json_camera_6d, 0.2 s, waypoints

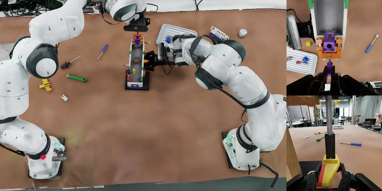R -21 -211 1390, -97 8 24, 4 -89 45, 48. L -29 -371 1207, 0 19 98, -100 -3 1, 12. Camera 1221, 0 -43 -90
{"right": {"position": [-0.021, -0.211, 1.390], "rotation": [-0.251, -0.445, -0.860, 0.040, -0.892, 0.450], "gripper": 0.048}, "left": {"position": [-0.029, -0.371, 1.207], "rotation": [-0.035, 0.982, -0.186, -0.999, -0.034, 0.008], "gripper": 0.012}}

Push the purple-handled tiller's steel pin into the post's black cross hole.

{"right": {"position": [-0.021, -0.212, 1.388], "rotation": [-0.253, -0.439, -0.862, 0.039, -0.895, 0.444], "gripper": 0.008}, "left": {"position": [-0.029, -0.371, 1.207], "rotation": [-0.035, 0.982, -0.185, -0.999, -0.033, 0.009], "gripper": 0.000}}
